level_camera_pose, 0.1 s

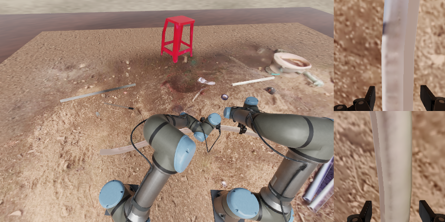R 605 935 590, 11 99 -10, 19 8 98, 68. L 293 937 603, 0 93 36, 12 36 -93, 68. Camera 994, 0 76 65, 100 -1 0
R651734397511599490519508598068 L573734401500593536512536407068

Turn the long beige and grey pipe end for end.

R651735397511599490519508598068 L573735401501593536512536407068
